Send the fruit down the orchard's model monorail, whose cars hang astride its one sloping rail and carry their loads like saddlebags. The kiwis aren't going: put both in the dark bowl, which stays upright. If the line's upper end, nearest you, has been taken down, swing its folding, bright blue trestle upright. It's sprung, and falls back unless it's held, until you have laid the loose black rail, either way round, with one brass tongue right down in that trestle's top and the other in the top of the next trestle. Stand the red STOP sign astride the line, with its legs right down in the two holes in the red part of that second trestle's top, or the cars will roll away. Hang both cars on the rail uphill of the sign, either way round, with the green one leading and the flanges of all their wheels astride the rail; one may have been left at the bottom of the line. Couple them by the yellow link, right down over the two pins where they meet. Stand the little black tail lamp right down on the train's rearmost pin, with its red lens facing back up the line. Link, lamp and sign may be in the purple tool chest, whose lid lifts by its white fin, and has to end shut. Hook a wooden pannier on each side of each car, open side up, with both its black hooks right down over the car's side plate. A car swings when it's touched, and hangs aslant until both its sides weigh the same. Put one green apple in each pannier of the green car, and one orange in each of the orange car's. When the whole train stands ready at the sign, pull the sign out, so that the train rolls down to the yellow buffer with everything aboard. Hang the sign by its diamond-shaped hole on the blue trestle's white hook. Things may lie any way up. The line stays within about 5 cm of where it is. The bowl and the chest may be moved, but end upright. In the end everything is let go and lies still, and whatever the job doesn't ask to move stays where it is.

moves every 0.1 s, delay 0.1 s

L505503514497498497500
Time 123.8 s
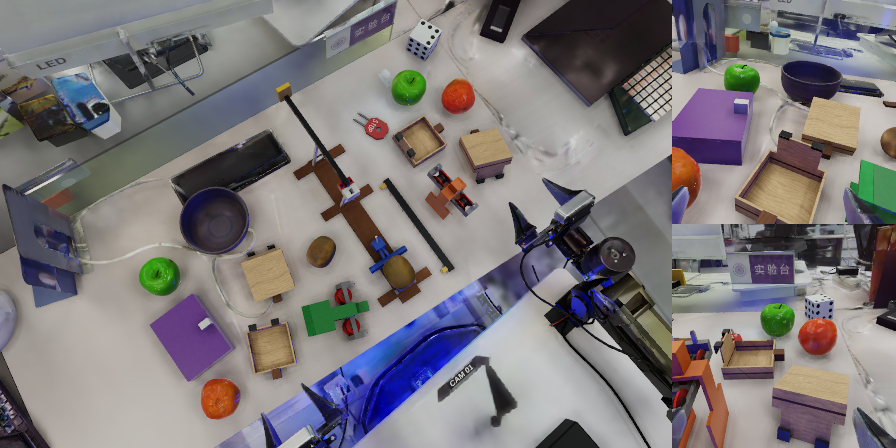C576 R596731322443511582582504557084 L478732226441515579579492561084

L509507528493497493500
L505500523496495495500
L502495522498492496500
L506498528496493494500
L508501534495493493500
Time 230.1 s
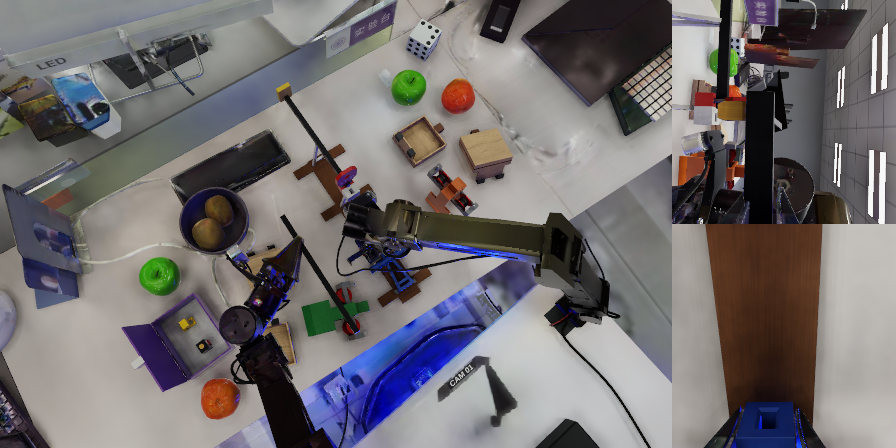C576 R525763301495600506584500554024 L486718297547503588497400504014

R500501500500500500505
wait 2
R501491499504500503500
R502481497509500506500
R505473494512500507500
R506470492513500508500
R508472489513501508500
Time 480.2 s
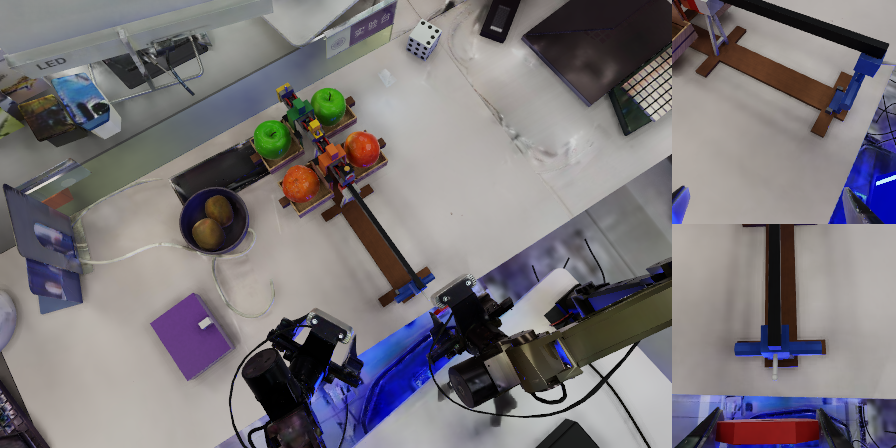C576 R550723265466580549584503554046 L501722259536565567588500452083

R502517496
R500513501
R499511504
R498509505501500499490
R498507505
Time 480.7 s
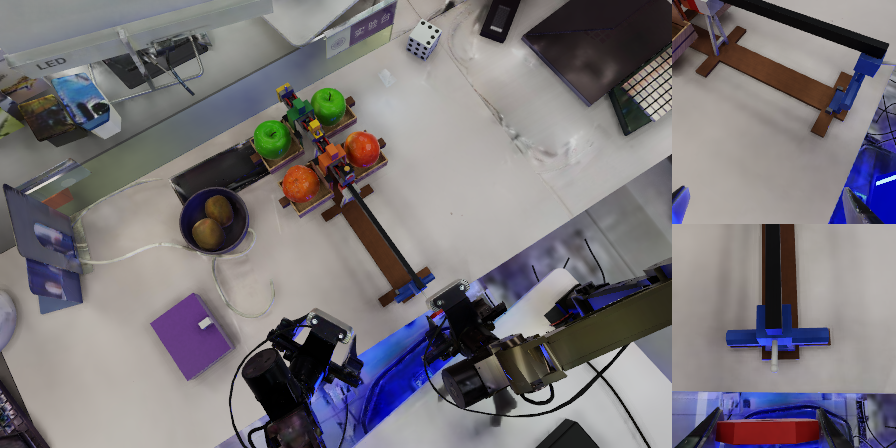C576 R550730264467581548584502554046 L501722259536565567588500452083

R499507505
R499508505
R499508505501499498490
R500505504
R501502502
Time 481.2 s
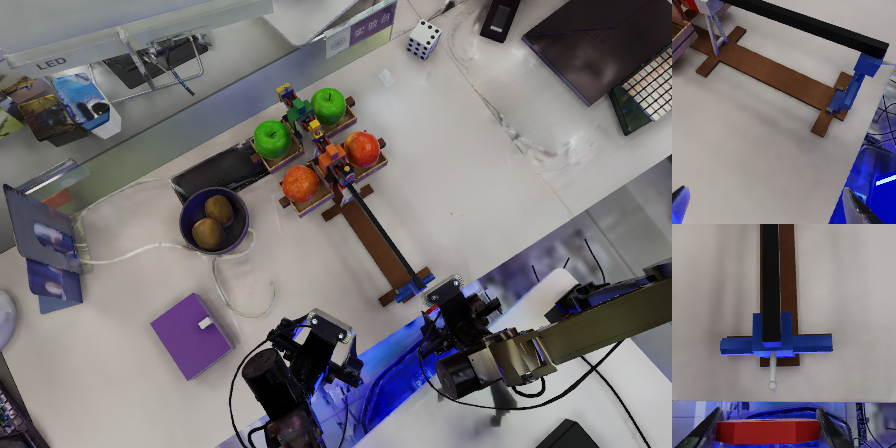C576 R548733266468582548584501554046 L501722259536565567588500452083

R501501501
R502501502
R502501502
R501500502
R502500502
R502500502
R502500501
R502500501
R502500502
R502500502
R502500501
R502500501
R502500502
R502500501
R502500501
R502500502
R502500502
R502500501
R502500501
R502500502
R502500502
R502500501
R502500501
R500501503499500498490
R498501504497500498490
R497502506
R497503507
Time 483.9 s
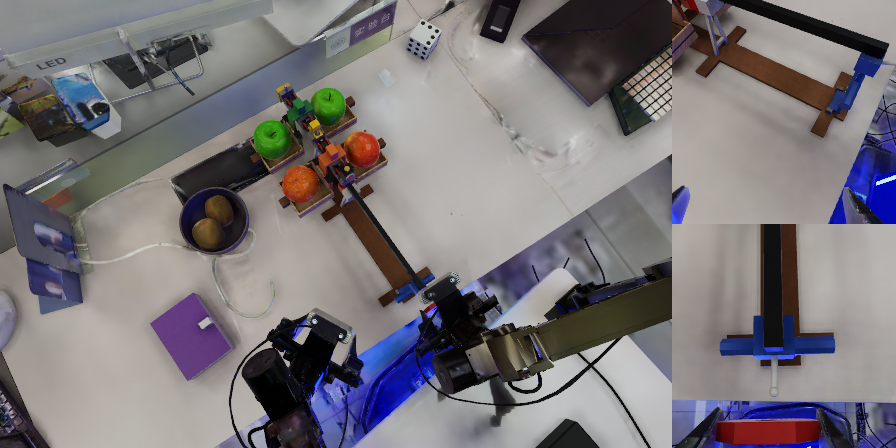C576 R547734267469583546584502554046 L501722259536565567588500452083

R498503505
R499503505
R498504506
R499503505
R499504505
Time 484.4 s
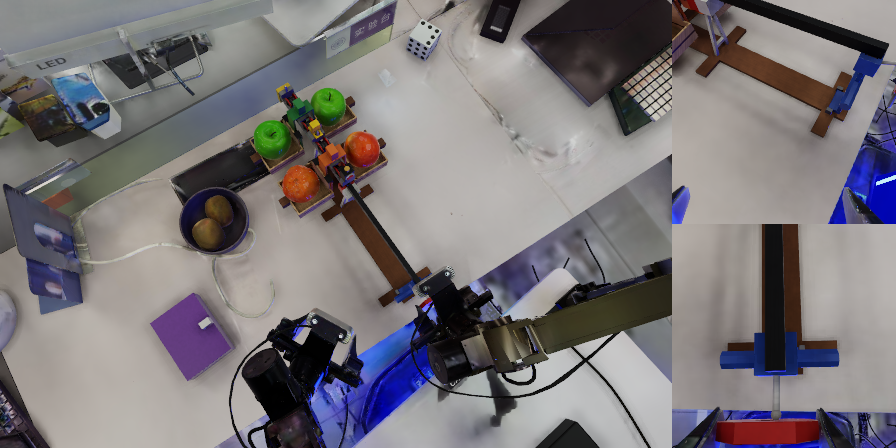C576 R546735269469584545584502554046 L501722259536565567588500452083

R498504507
R498503505
R499504505
R499505505
R499505506
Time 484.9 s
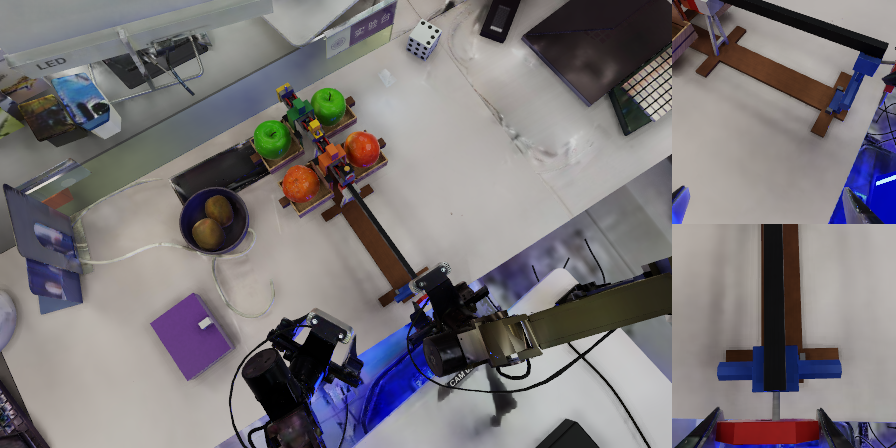C576 R545736271469584545584502554046 L501722259536565567588500452083

R499504504
R501502502
R501502501
R502502501
R502501501
R502501501
R502501501
R502501501
R502501501
R502501501
R501501501
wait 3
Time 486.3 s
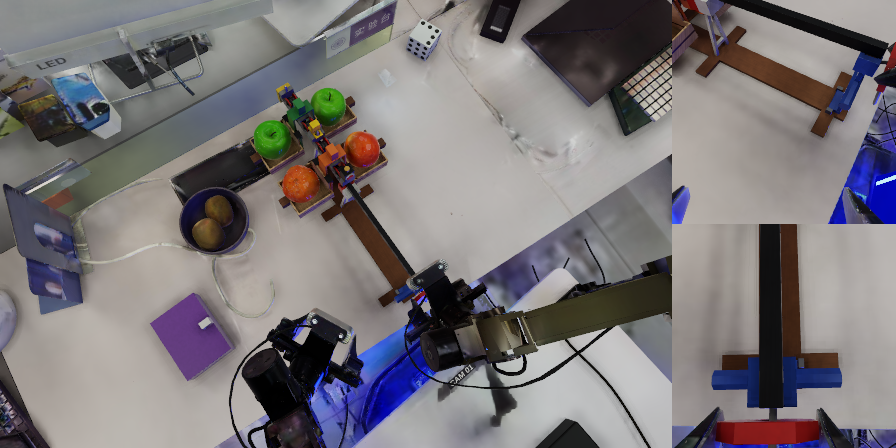C576 R544737272469584545584502554046 L501722259536565567588500452083

hold
R501500501501500500518
R501500501501500500518
R500499501501500500516
hold
hold
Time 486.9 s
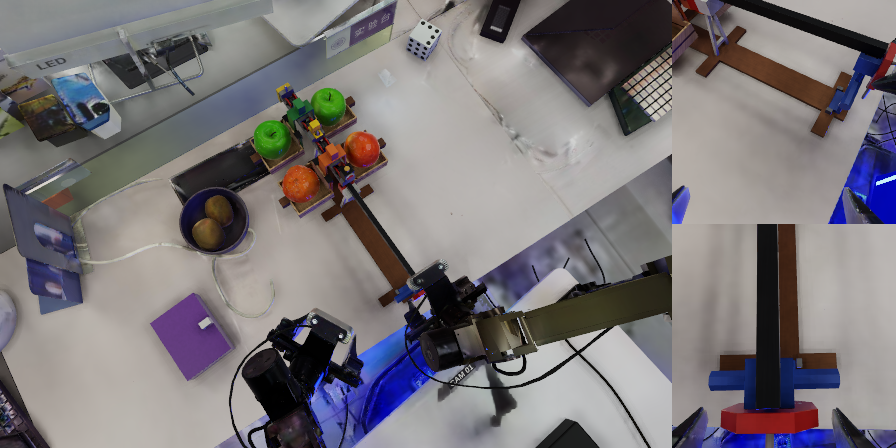C576 R544737272470584546584501554062 L501722259536565567588500452083

hold
hold
hold
hold
R504489494
R508479488
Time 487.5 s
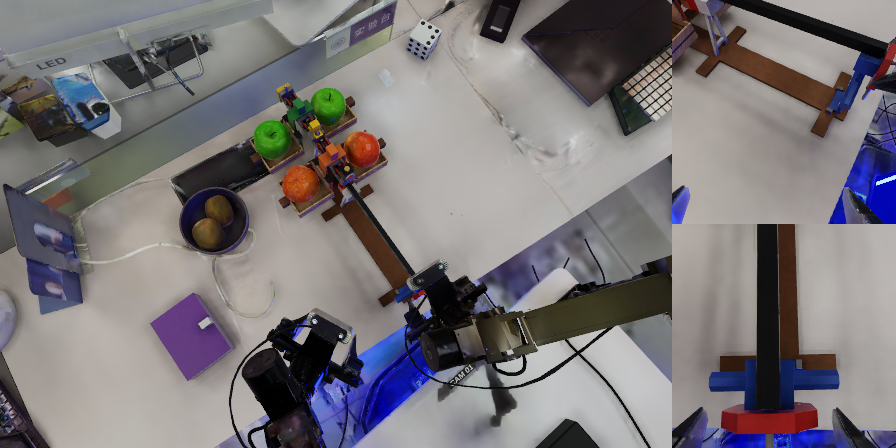C576 R544736272470583546584500554062 L501722259536565567588500452083

R511471486
R512468489
R511468492
R510469493
R507482497
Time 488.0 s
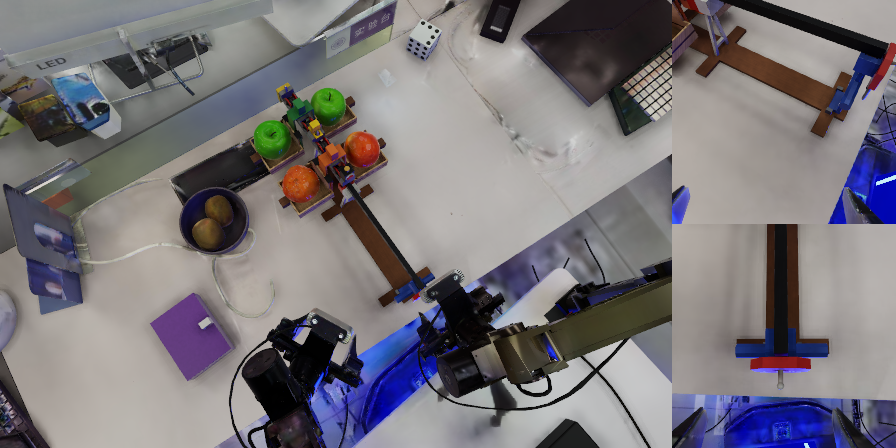C576 R547722266469583546583501555062 L501722259536565567588500452083

R505495500
R502502501
hold
hold
hold
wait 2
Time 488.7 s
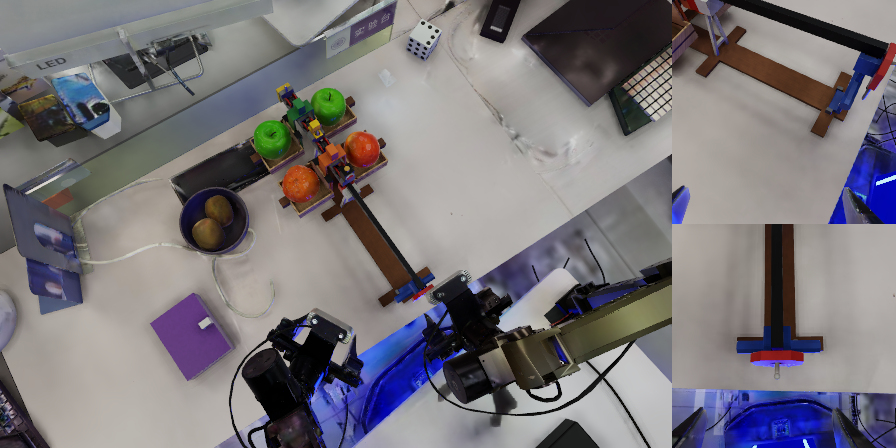C576 R549719265469583546584500555062 L501722259536565567588500452083

hold
hold
hold
hold
hold
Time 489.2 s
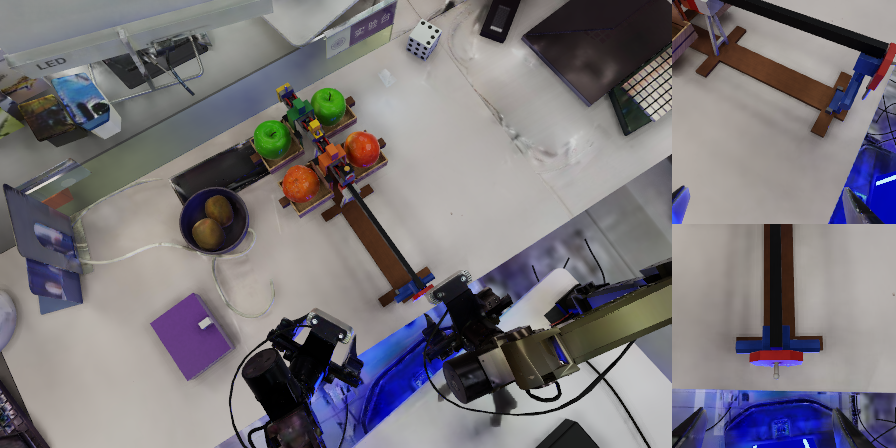C576 R549720265470583546584500554062 L501722259536565567588500452083

hold
hold
hold
hold
hold
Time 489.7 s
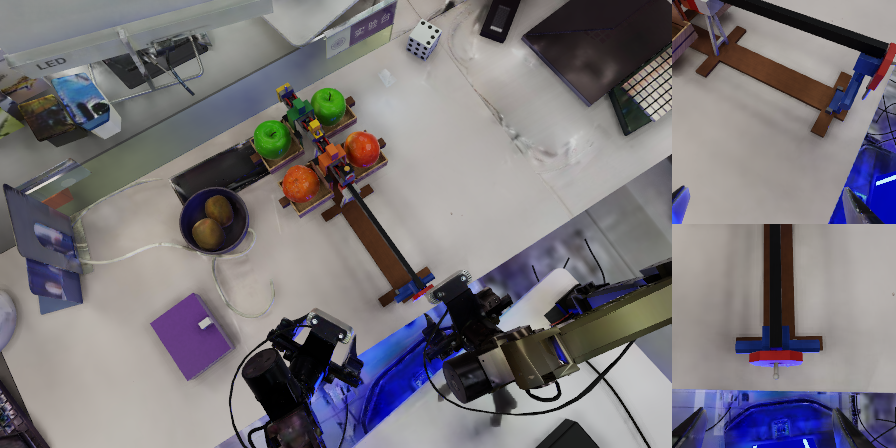C576 R549720265470583546584500554062 L501722259536565567588500452083

done
